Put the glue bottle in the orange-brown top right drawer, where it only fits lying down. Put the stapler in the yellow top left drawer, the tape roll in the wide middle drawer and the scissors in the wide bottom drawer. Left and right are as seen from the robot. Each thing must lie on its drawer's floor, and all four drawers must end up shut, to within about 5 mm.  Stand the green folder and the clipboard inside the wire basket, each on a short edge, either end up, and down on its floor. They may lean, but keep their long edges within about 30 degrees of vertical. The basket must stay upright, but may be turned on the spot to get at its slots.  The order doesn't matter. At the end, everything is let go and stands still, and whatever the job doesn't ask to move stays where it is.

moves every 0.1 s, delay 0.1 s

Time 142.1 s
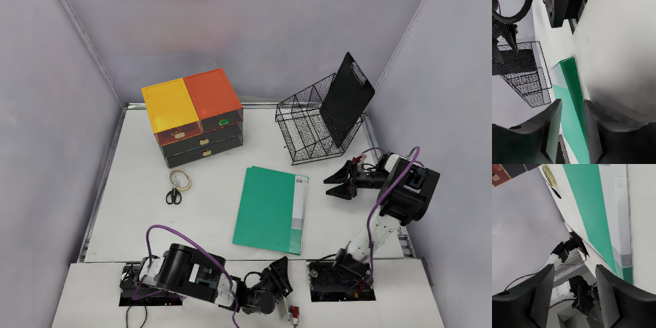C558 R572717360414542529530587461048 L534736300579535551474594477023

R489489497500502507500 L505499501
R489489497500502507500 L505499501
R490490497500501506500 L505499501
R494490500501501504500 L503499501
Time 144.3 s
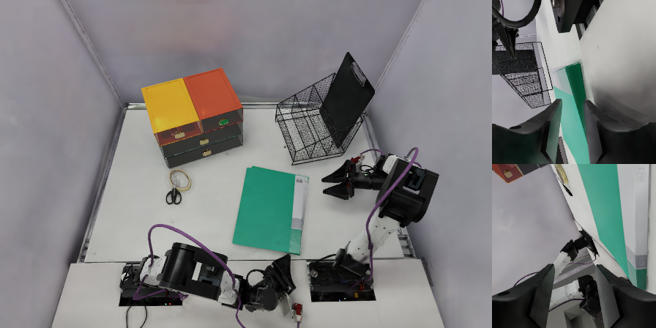C558 R569714360412536530523589461048 L537736302579533551476594476023

L506502510
L508502511
L509502510
L510501510
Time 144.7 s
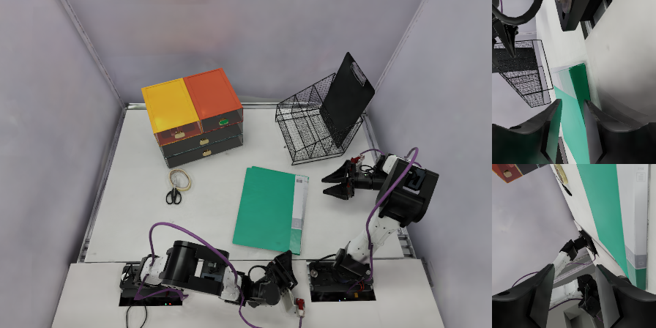C558 R569714360412537530524589461048 L539736305578533553477594475023

L509500508
L508500508
L506500505
L504500502
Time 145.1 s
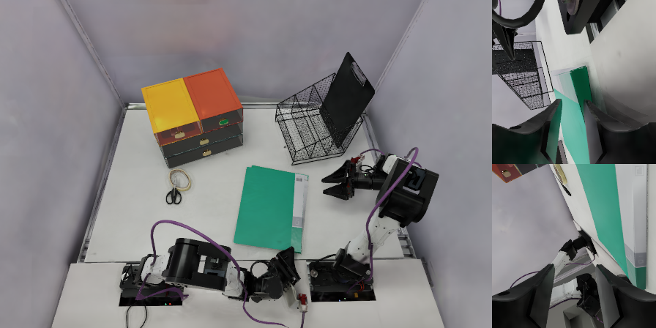C558 R569714360412537530524589461048 L541736308578533552477594475023

L503500500501501501494
L502500499501500501494
L502500500
L502499500
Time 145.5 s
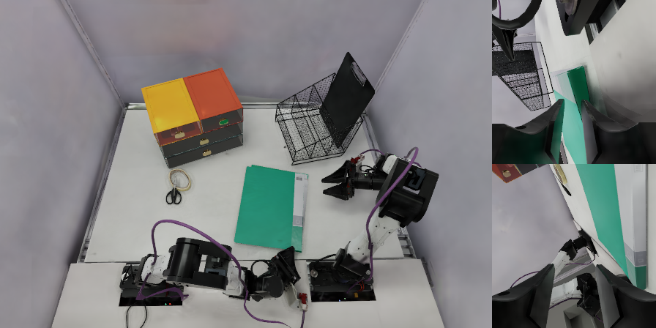C558 R569714360412537530524589460048 L541736309578534552476594475018

L501498500
hold
L500499500500500501482
L500499500500500500482
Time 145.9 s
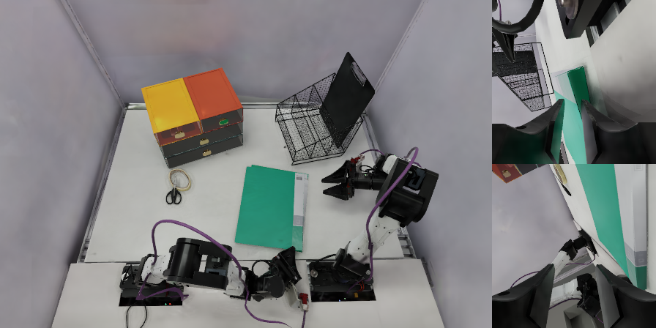C558 R569714360412537530524589460048 L542736309578534552476594476014

L500499500500500500490
L500498500
L500498500
L500498500
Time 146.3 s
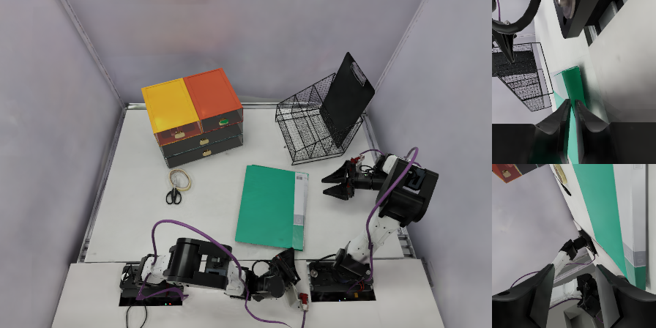C558 R569714360412537530524589460048 L542736309578534552475594476004

L500493499499500498497
L500488499499500496497
L499480498498500493497
L499472497498501489497
L498458496497500483497
L497447496496500477497
L498440496496499473497
L498436496496498470497
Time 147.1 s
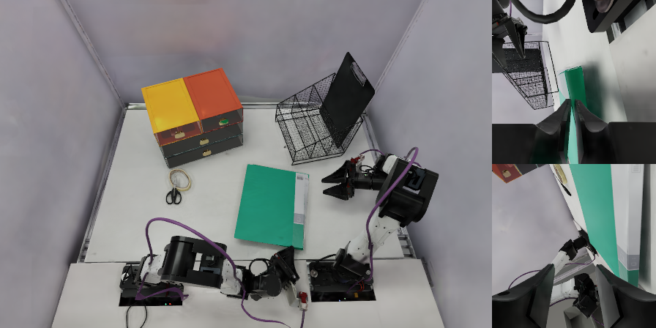C558 R569714360412537530524589460048 L541730309581528552483595475003

L497435497493497471498
L496435498491497474498
L495437499489498478498
L494443500489498480498
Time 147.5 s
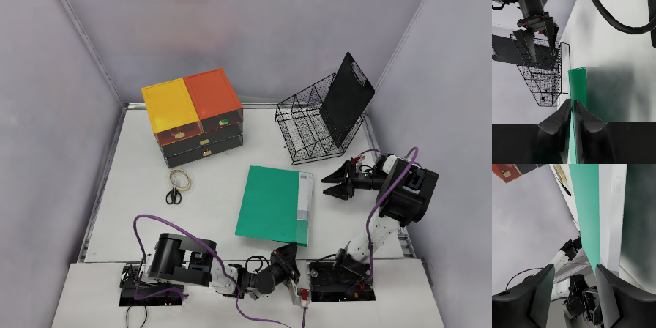C558 R569714360412537530524589460048 L541715309584513552504595470002

L493457500490498484498
L493471501492498488498
L493480501494498491498
L494481501494498492498
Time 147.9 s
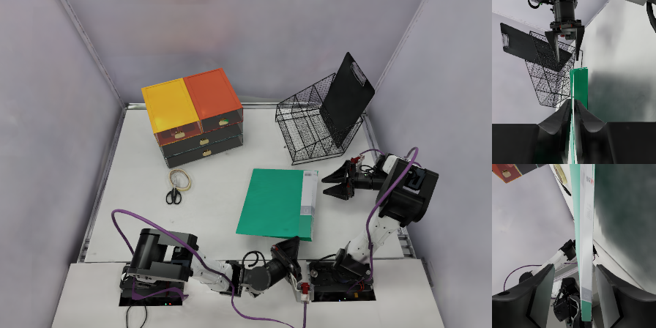C558 R569714360412537530524589460048 L541702309585505553518591463002

L494482501495499492499
R499499501 L494481501496499491499
R498497501500499500500 L494480501496499491499
R497496502 L494480501496498490499
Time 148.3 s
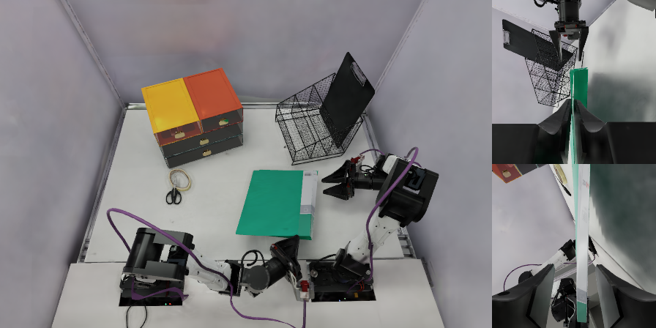C558 R569714360412537530524589461048 L540700309584503554522589461002

R497495502500498500500 L494478501496498489499
R495495501 L494478501496498489499
R496496500 L494480501497499490499
R496498498 L495481500497499491499
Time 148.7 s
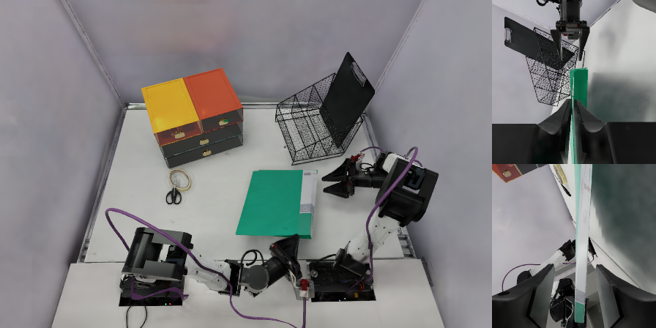C558 R569713361412537530525589462048 L540699309584502555524588460002

R497498498 L495482500497499492499
R497498498 L495483500497500492499
R497499498 L496484500498500492499
R497499498 L496485499498500493499
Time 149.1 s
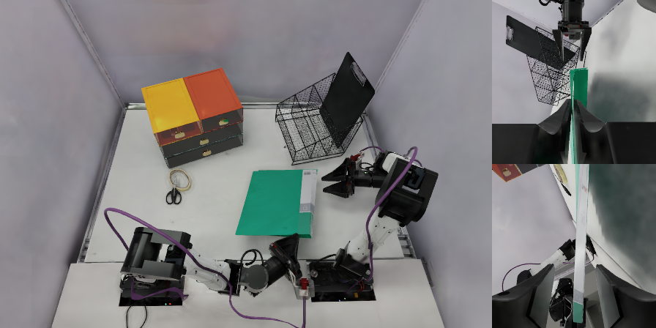C558 R569713361412537529525589462048 L540698309583501555526587459002

R498499498 L496487499498500494499
L497492499499500496499
L498497499
L500502499
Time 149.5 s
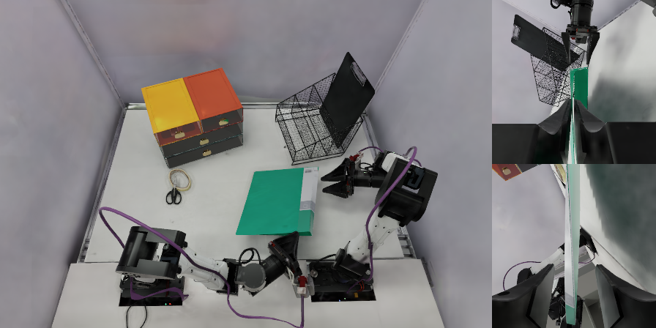C558 R568713361412537528525589461048 L539694310583497556531585458002

L500504498
L501504498
L501504498
L501504499
L501504499
L501503499
L501503499
L501504500
L501504500
L501503500
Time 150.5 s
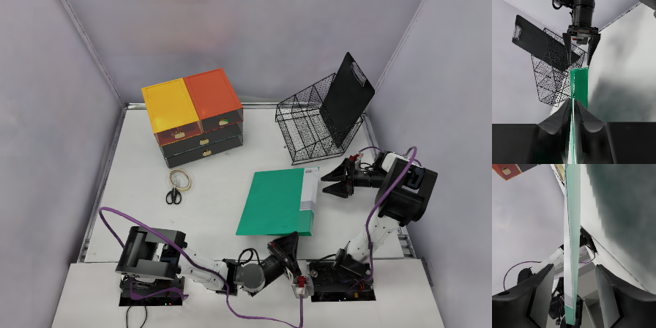C558 R568713361412537528525589461048 L538693309583496556532585458002

L500503500
R498497505502501503500 L500503500
R497495509504501506500 L500503501
R491497511504501506500 L501503500
R485500512503501505500 L500503500
R482503513503501504500 L500503500
R482504511503501503500 L500503500
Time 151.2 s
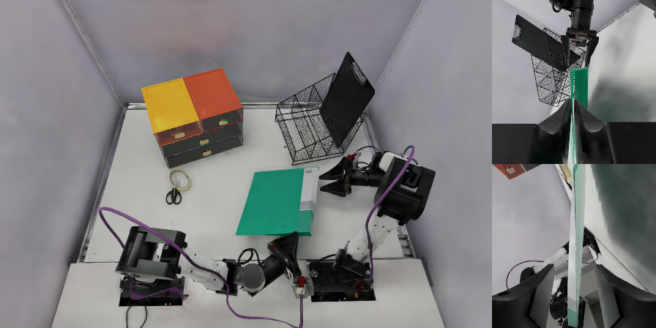C558 R566713362410534528522590461048 L538693309583496556532585458002

R485502512504502502500 L501502500
R491498511505502501500
R493496511506502501500
R493494510507502501500
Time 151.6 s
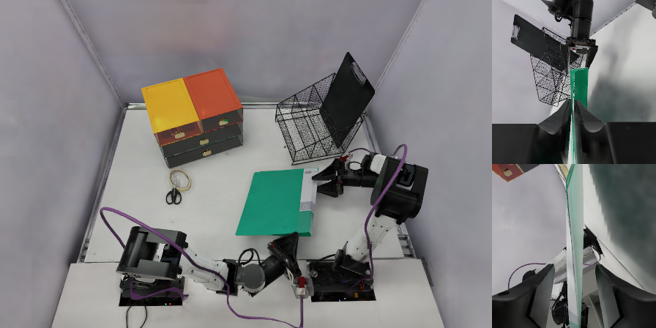C558 R561716363410534527521589459048 L539694309583497556531585458002

R492495509507502501500
R492495508506501501500
R492494509507501501500
R493494509507501501500
